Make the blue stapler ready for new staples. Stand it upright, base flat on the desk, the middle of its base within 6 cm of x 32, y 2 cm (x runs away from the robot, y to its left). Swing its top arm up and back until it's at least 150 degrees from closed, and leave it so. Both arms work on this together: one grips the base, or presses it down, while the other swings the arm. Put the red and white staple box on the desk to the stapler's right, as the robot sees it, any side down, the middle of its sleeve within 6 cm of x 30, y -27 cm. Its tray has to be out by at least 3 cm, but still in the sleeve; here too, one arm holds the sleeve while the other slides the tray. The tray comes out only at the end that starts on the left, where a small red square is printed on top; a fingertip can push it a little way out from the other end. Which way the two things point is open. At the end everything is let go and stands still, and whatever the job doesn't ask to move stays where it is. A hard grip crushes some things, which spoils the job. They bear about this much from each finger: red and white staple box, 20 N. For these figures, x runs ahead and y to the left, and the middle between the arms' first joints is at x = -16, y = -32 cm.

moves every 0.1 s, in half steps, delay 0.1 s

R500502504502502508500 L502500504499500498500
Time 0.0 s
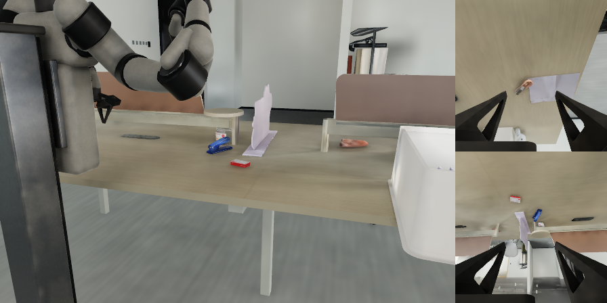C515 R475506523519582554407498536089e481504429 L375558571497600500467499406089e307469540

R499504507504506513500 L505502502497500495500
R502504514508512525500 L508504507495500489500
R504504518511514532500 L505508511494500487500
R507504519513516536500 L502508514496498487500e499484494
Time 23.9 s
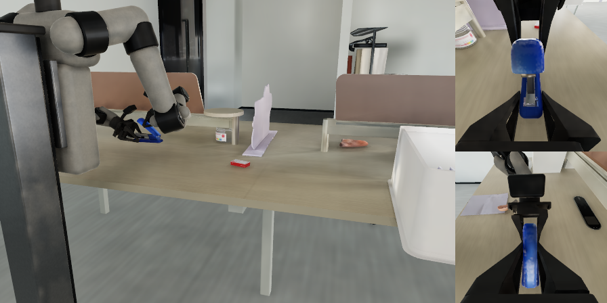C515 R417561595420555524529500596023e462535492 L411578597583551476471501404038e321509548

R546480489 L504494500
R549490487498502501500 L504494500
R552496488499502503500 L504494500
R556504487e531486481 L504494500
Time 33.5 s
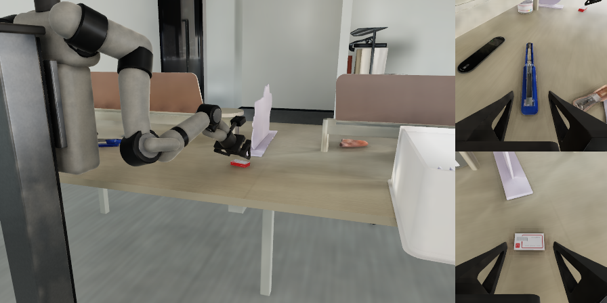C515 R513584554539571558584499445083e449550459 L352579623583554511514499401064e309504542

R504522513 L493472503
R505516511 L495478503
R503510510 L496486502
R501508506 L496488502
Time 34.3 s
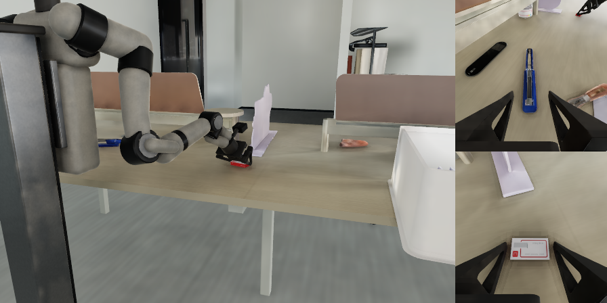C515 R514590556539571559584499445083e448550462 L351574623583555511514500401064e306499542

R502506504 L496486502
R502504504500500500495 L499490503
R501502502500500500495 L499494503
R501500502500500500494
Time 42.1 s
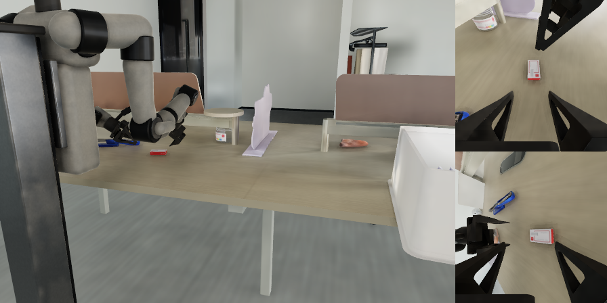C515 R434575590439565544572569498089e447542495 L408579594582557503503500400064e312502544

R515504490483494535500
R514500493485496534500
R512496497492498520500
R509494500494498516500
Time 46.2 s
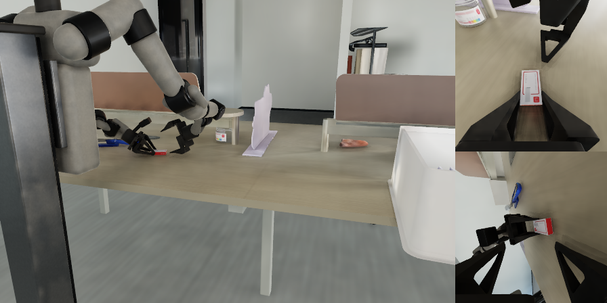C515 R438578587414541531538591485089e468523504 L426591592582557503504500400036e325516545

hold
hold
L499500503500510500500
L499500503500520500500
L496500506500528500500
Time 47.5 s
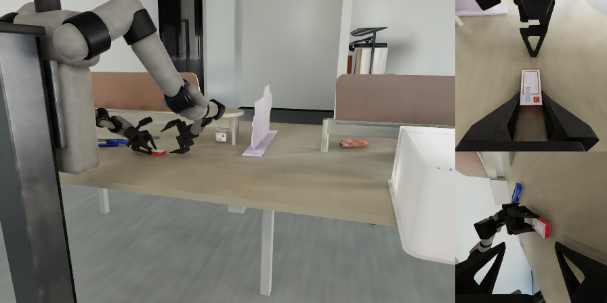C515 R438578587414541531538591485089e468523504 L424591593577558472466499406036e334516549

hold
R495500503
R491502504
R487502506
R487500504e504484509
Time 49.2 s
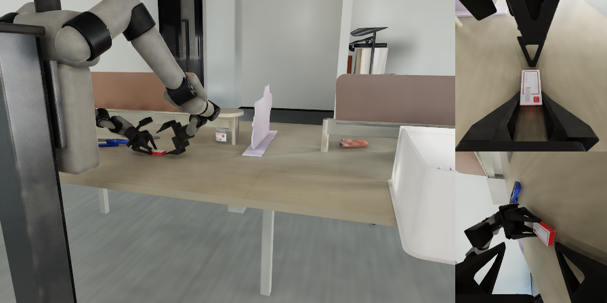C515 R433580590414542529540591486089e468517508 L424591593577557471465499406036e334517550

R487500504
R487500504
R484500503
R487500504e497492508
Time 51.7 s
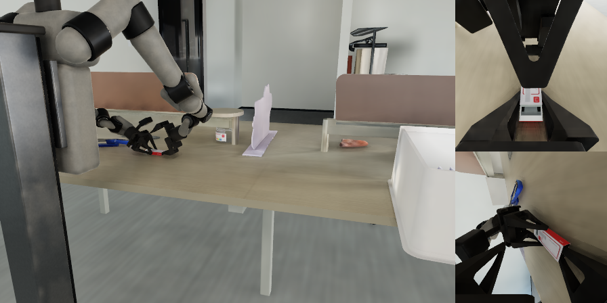C515 R426581593414542530539591486089e465516511 L424591593577558471465499406036e334517550

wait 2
R511496495
R524496491
R540496485
R549496486
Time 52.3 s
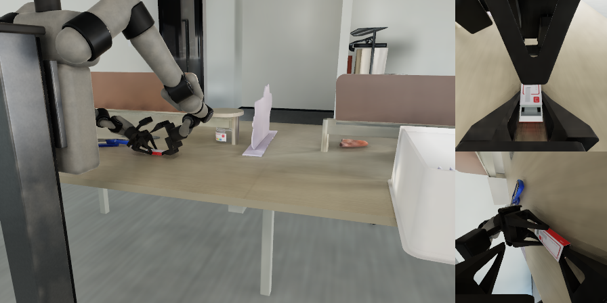C515 R427580591413539530537592486090e466515510 L425590593577557471465499406036e334517550

R548488488
R541480489
R528486493539484484495
R518498496577466472495
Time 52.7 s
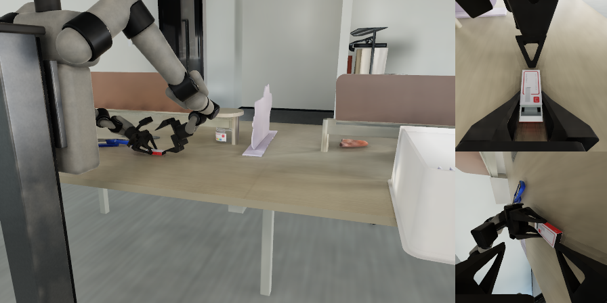C515 R433575591413540530541591497088e471514506 L425590593577557471465500406036e334517550

R514510491593458467494
R519520484589458464494
R519518484591458463494
R513510489593458467494
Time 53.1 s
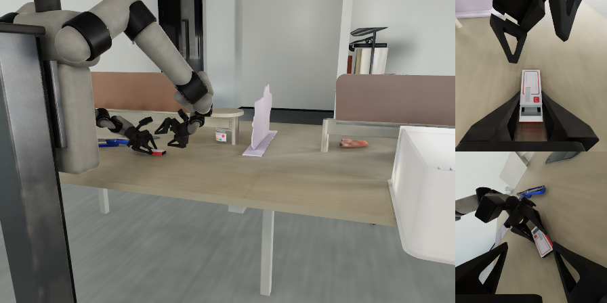C515 R434575591414541530550557566078e477517496 L425590593577557471465500406036e334517550

R510510489591458467494e497538461
R507514488591458467494e484546472
R502528490550476474494
R493542495507494479494
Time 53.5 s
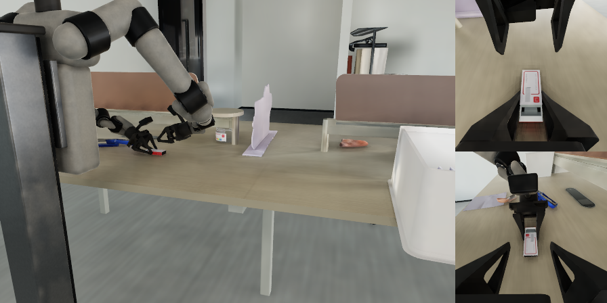C515 R435576590414542530533500594070e476521491 L425590593577557471465500406036e334517550

R493544499492500479494
R496534506496500482494
R503522510498502486494
R502522504499502489500
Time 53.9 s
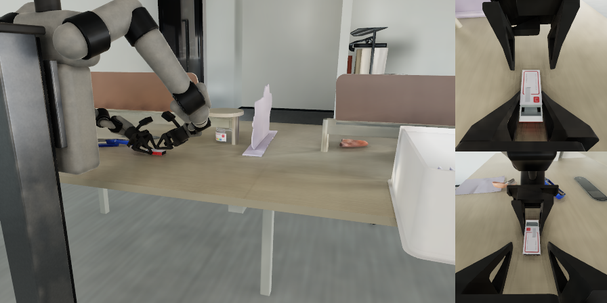C515 R432584590420553527533501594060e475522493 L425590593577557471465500406036e334517550

R499520503499502494500
R501518502500502496500
R501516502500502496500
R501516502499500494500
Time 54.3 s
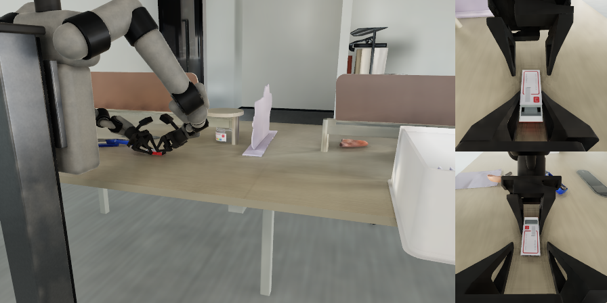C515 R431586591421555527533501594059e474522494 L425590593577557471465500406036e334517550

R500516500
R500514500
R501512502
R503510501501502497495
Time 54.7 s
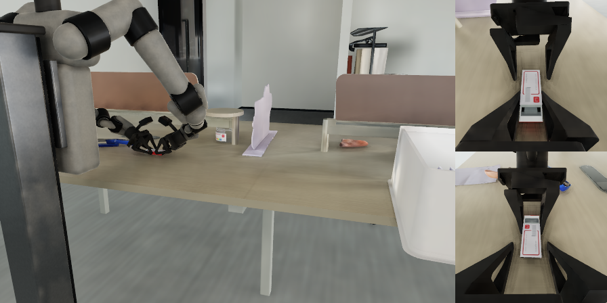C515 R430589591422557526533501595059e473523495 L425590593577557471465500406036e334517550

R504504503502502499495
R505502502502502499494
R504502500502500499494
R505504497501500497494
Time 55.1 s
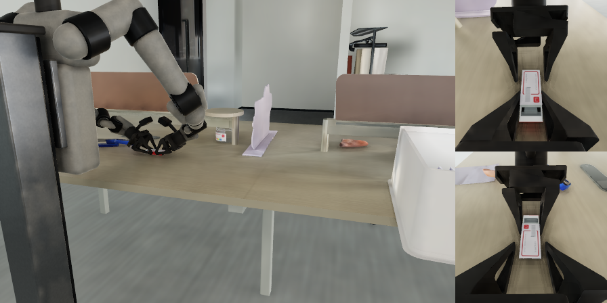C515 R430589591422557527533501594050e472523495 L425591593577557471465499406036e334517550

R505504497501502497494
R506502499502502499494
R505504497500500500494
R503504496498500501494
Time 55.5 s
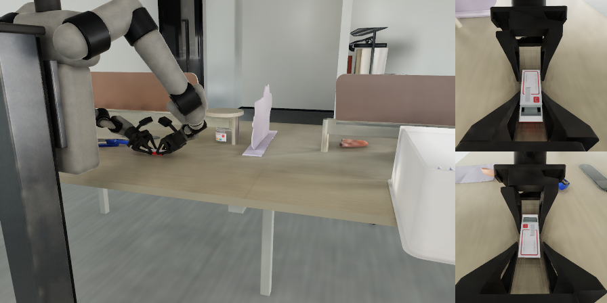C515 R430589591423557527533500594041e472523495 L425591593577557471465499406036e334517550

R499502498500500500494
R499500498500500500494
hold
hold
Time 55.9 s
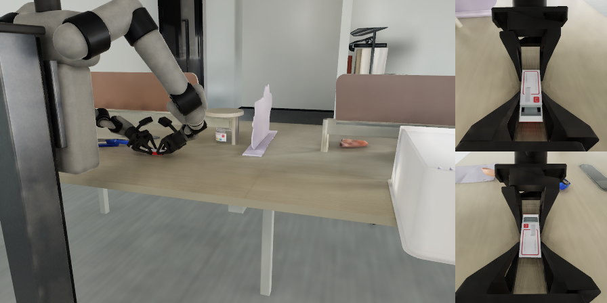C515 R430589591423557527533500594036e472523495 L425591593577557471465500406036e334517550

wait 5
L500498500502500499509
L500498500502500499509
L501498502500500500507
hold
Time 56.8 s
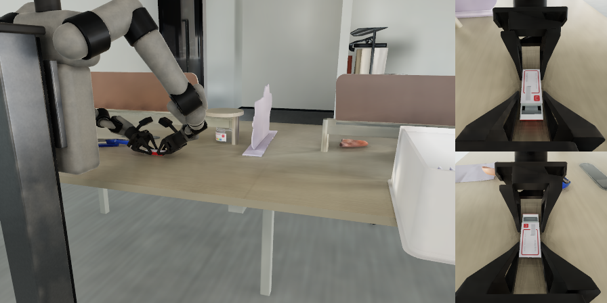C515 R431590591423557527533500594036e473523495 L425591593577557471465500406044e334516550

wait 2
L488500503
L476500509
L468500511
L470500512
L477502507
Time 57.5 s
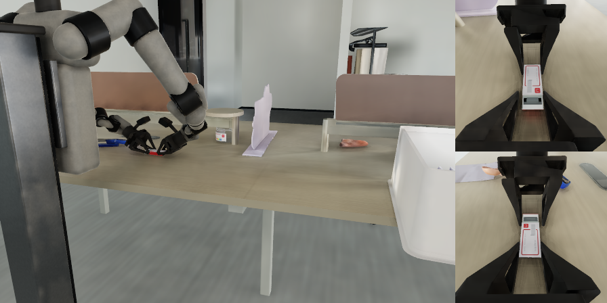C515 R431590591423557527533500594036e473523495 L421590595576558472465500406044e333516550

L487500504
L493502499
L497502499499500498495
L497500499499500498495
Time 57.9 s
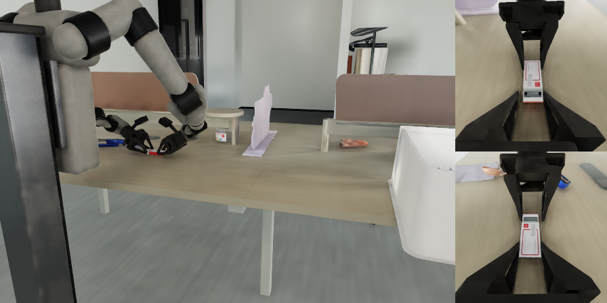C515 R431590591423557527533500594036e473523495 L419590596576558472465500406043e332516549

L499500498499500498494
L500500500500498500494
L500500500500500500494
L496502502500500500495
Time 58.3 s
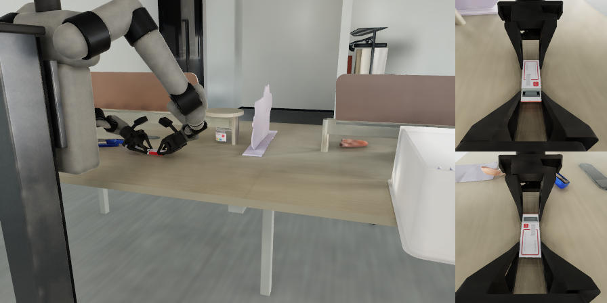C515 R431590591423557528534500594036e473523495 L419590595577557471465500406034e332516549

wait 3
L498498501500500500507
L496498502
L491500504
L489498505
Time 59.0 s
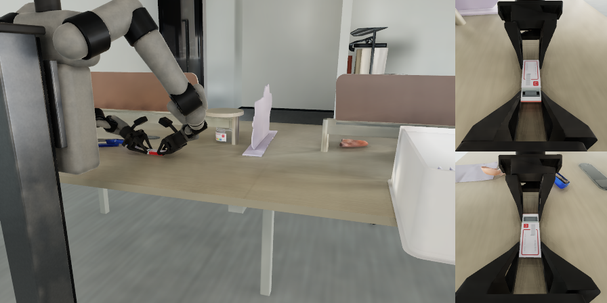C515 R431590591423557528534500594036e473523495 L419590595577557471465500406034e332516549

L488500503
L490500503
L489500505
L491500504
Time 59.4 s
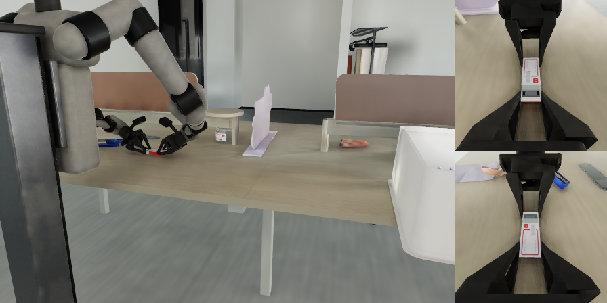C515 R431590591423557528534500594036e473523495 L417590596577557471465500406034e331516549

L491500504
L491500504
L493500503
L495498503
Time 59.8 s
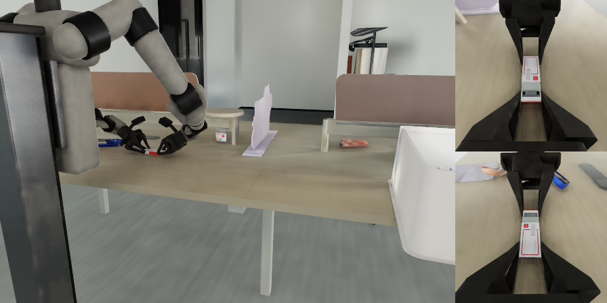C515 R431590591423557528534500594036e473523495 L416590596577557471465500406034e331516549

L496498502
hold
hold
hold
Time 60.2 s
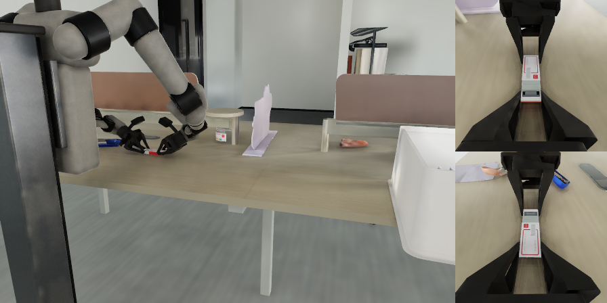C515 R431590591423557528534500594036e473523495 L415590596577557471465500406034e331515549

hold
R500500500500500500525 L500502500500500500526
R501500502500500500525 L500502500500500500526
R501500502500500500516 L502500499500500500518
hold
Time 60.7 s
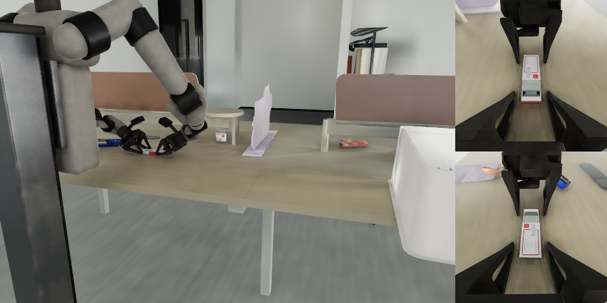C515 R431589591423557527533500594059e473523495 L415590597577557471465500406059e330515549

hold
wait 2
R510480497 L494478501
R520460495 L485458505
R539428488 L471424514
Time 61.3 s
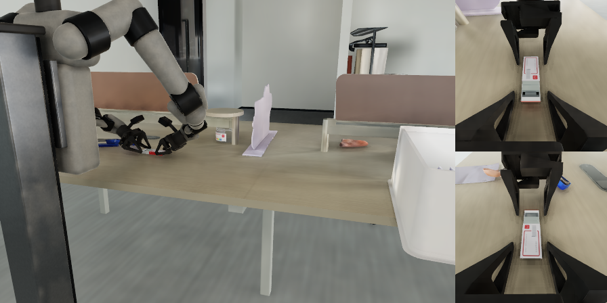C515 R431587590422557527533501594059e475521494 L415587596577556471465500406059e328512549

R555408485 L463402520
R554418487 L467412518
R541440489 L471436514
R521472492e514490482 L484472499
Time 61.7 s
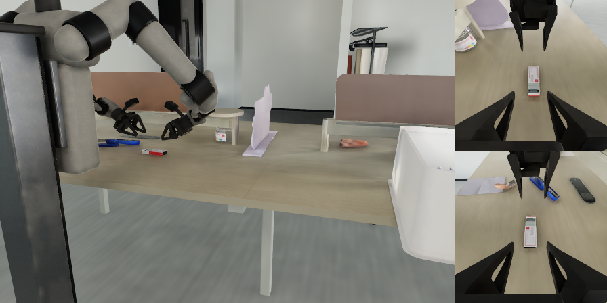C515 R439571589423557528533500594059e482514489 L409569601578557473466502406059e321503550

R508492494e504502489 L493496495
R505502497 L497504495
R500506496 L500502496
R500504496 L500502496
